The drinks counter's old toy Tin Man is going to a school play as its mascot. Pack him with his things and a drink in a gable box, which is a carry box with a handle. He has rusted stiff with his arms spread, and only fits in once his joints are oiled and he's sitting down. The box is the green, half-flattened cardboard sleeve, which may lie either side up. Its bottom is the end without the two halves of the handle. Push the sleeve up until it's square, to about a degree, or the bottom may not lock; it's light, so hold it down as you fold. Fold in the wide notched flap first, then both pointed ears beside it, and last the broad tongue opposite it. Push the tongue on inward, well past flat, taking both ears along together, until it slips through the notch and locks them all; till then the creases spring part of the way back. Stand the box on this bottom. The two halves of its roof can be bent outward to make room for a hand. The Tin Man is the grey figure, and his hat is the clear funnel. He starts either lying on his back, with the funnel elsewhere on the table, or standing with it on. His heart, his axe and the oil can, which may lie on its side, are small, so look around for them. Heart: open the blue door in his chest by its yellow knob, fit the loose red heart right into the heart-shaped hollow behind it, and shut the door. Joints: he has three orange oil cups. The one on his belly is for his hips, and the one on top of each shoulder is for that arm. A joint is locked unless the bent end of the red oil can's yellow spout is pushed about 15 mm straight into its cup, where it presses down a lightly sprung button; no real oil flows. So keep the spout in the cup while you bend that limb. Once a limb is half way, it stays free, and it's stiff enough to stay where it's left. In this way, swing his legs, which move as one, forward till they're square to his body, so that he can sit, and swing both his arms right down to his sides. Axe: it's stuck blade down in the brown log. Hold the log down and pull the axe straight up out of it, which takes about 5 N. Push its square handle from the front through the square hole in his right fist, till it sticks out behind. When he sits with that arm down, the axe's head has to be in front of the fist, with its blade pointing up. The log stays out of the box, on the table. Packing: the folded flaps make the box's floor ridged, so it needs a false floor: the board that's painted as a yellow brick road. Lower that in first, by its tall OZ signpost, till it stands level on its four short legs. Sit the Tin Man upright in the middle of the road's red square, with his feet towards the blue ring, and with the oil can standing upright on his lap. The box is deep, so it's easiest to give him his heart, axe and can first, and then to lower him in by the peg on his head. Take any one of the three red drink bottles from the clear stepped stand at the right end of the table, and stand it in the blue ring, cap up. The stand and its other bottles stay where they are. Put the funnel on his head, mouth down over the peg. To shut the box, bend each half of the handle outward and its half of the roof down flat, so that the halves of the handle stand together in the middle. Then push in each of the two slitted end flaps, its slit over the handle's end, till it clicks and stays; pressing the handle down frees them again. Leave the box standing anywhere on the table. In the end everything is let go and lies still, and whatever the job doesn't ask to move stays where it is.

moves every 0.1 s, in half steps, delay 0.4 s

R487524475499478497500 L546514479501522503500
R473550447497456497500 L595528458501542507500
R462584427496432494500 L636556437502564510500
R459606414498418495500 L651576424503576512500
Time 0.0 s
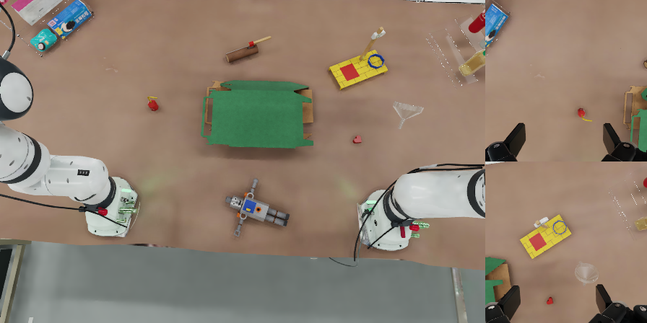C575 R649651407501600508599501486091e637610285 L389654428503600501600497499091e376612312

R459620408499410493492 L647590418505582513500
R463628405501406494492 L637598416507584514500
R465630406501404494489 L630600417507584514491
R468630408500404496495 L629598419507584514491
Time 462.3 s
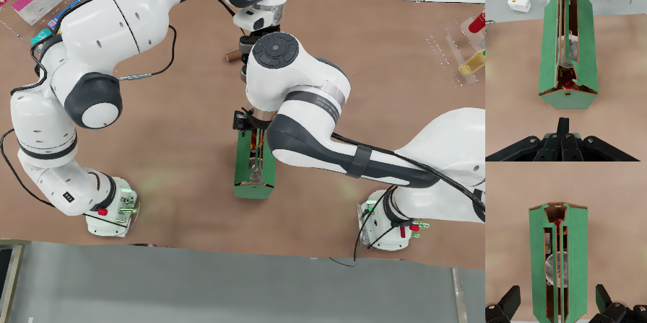C575 R512683317501600500600499493090e620612267 L515691360499589455400502507000e416632327

R499504497 L503510503507500503500
R499504497 L503510503507500503500
R499504497 L503510503507500503500
R497504497 L503510503507500503500
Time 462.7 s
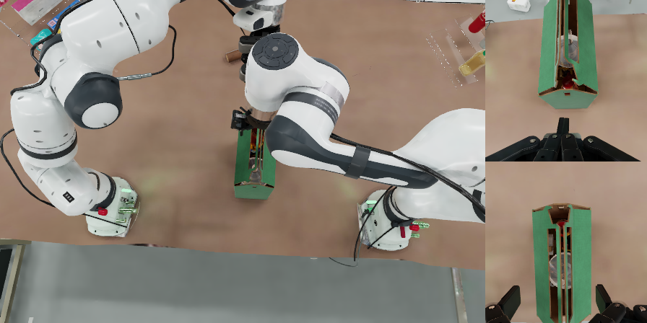C575 R511683318500600500600500493090e620612267 L514691361498589455400502507000e416632327

R499504497 L503510503507500503500
R499504497 L504510502507500503500
R499504497 L504508500505500502500
R499504497 L507506499
R499504497 L506506501
R499504497 L505506502
R499504497 L505504502
R501504498 L506504501
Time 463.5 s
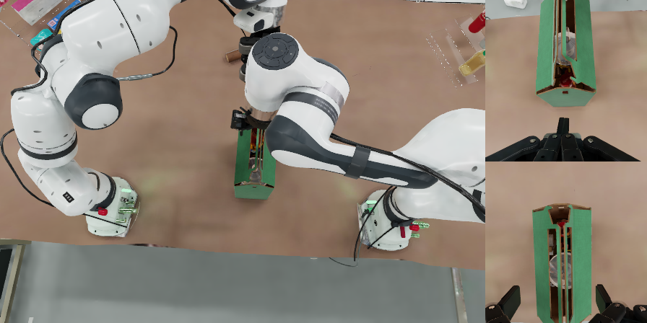C575 R511683318500600500600500493090e620612267 L514692361497590457400500508000e416632327

L506504501
L506504501
L506504501
L506504501
L506504501
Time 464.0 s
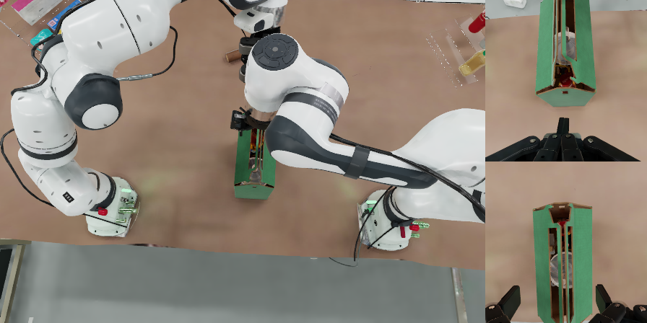C575 R510684317500600500600500492090e620612267 L514692361497590457400500508000e416632327

L504504500
hold
hold
hold
hold
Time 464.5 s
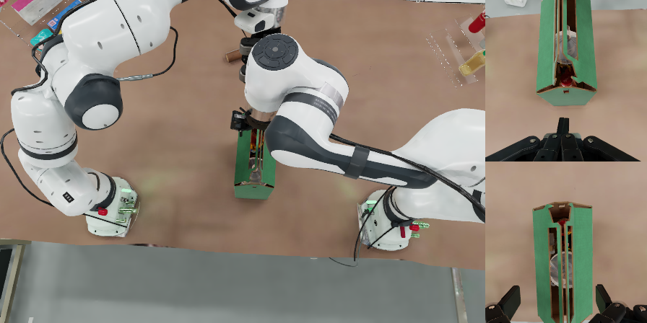C575 R510684317500600500600500492090e620612267 L515692361497591458400500508000e417632327

R502526501
R502554501
R503578499
R503592497
R502590496
R500580496
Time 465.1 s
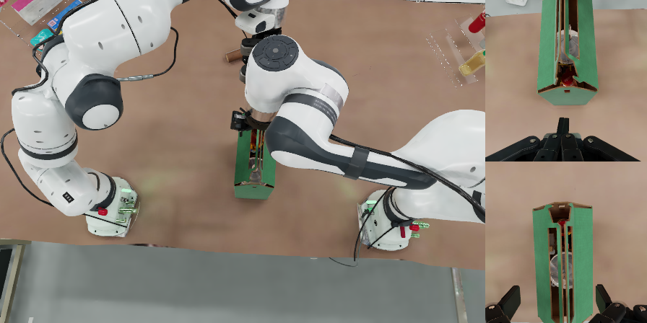C575 R510686317499600500600501492090e620612266 L515693361497591458400500507000e417632327

R497566497
R496546498498498499483
R495530498498498499483
R495518498498498499472
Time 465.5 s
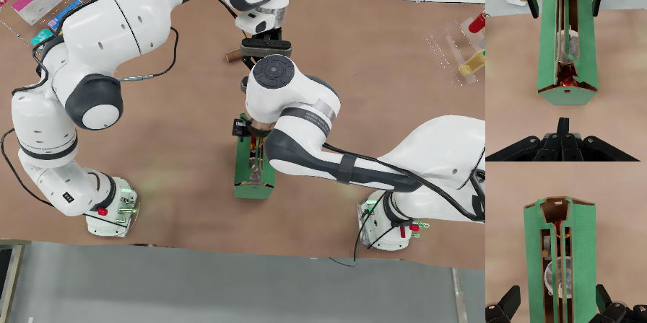C575 R511699317500600501600500492090e620612266 L515693361497591458400500507000e417632327

R493510497498498499482
R495510498501498498470
R495512498501498498478
R496518498499500497476
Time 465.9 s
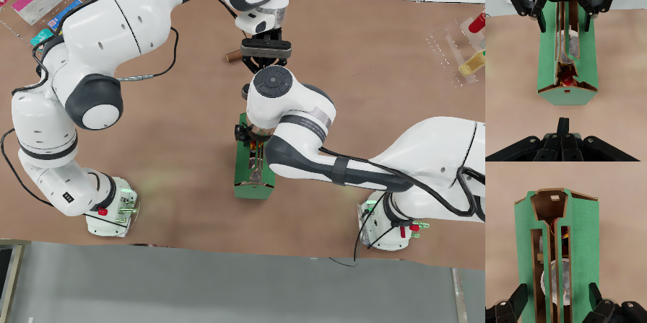C575 R512705317499600500600501492073e619612267 L515693361497591458400500507000e417632327

R496522498499500497486
R496526498499498497479
R496528498501498498487
R496526498501498498490
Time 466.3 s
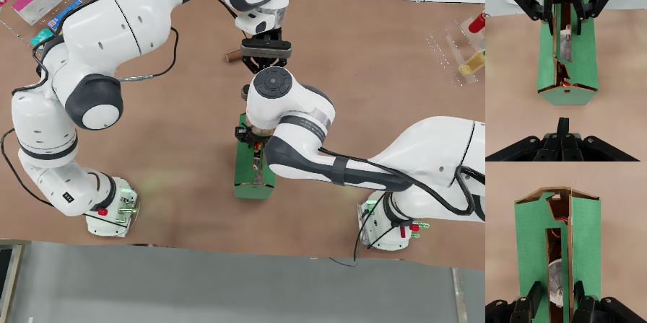C575 R511705317499600500600501492043e619612268 L515693361497591458400500507000e417632327

R496524498501498498494
R496522498
R496524498499498497493
R496524498
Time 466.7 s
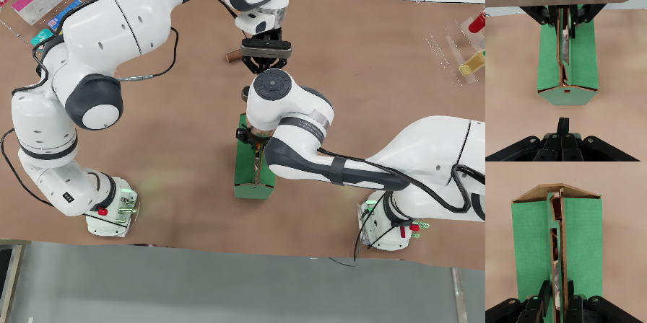C575 R511708317499600500600501491022e619612268 L515693361497591458400500507000e417632327

R496520498
R496516498
R496512498
R496510498
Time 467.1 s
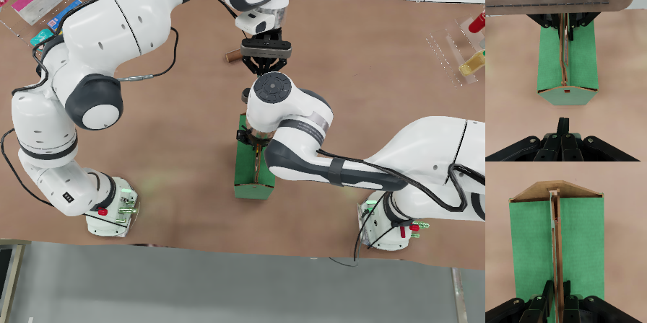C575 R511710317499600500600501491015e619612269 L515693361497591458400500507000e417632327

R496508498
R497504497
hold
R497496497
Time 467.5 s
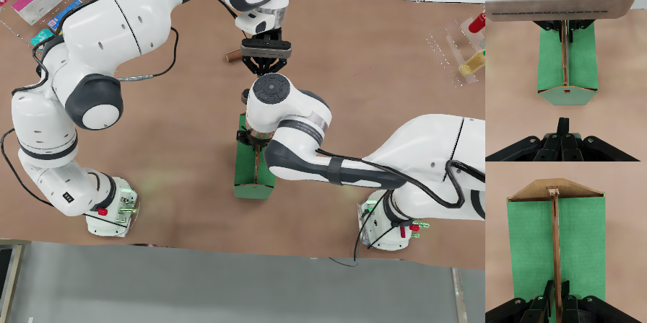C575 R511711317499600500600501492015e619612270 L515693361497591458400500507000e417632327

R499496497
R499494497
R499494497
R499494497
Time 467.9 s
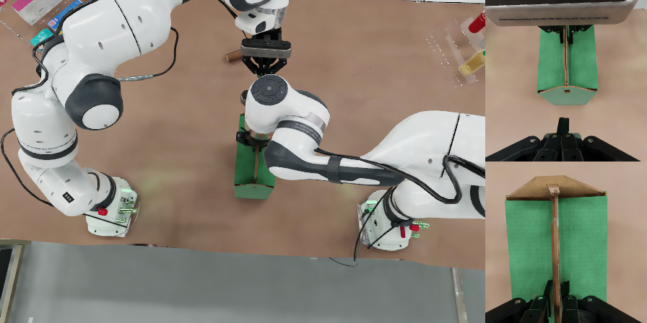C575 R511713317500600500600500492015e618612272 L515693361497591458400500507000e417632327

R499494497
R499494497
R499494497
R499494497
R499494497
R498494499
R498494499
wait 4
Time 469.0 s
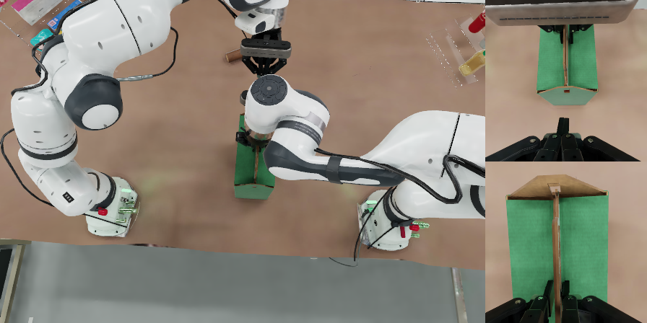C575 R511712317499600500600501492015e618612272 L515693361497591458400500507000e417632326

R503500499501500498493
R503500499501500498493
R503500499500500491500
R501500498500500485500
R501500498496500479500
R499500497493500477500
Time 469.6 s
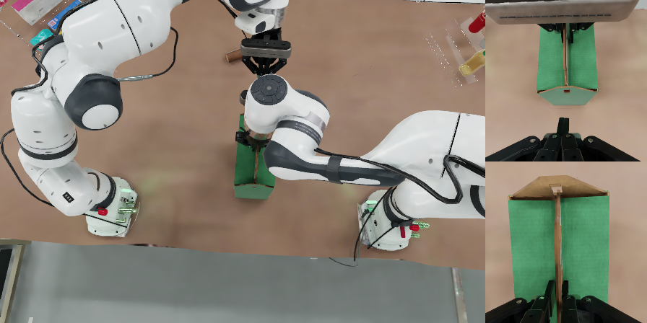C575 R511712317500600500600500492008e618612273 L515693361497591458400500507000e417632326

R498500499490500483500
R498500499490502489500
R498500499492502494500
R499500497495500498500
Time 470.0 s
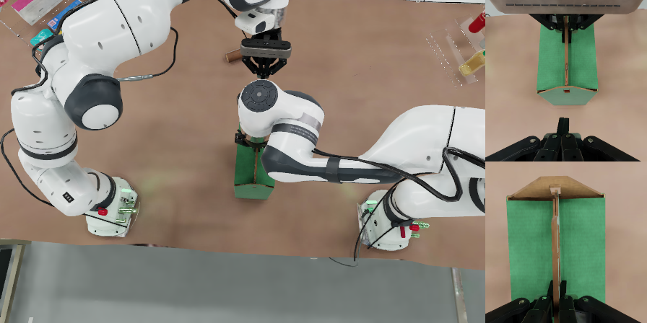C575 R511712317508600504599493492008e617612279 L515693361497591458400500507000e417632326

R499496497499498513516
R501492498501498527516
R504492502504498526512
R518496514512498516500
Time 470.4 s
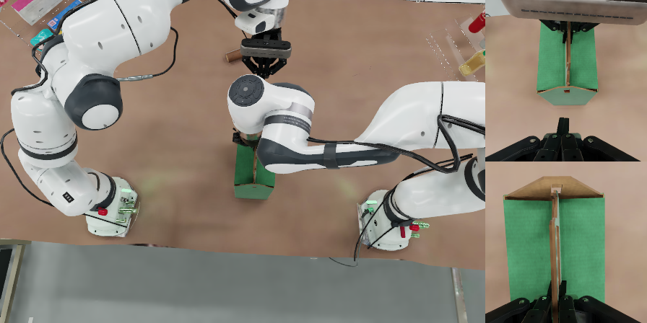C575 R511712317512599499599488492008e616613286 L515693361497591458400500507000e417632326

R521498518515498506500
R517502516511498505500
R511506516505498502500
R508506517
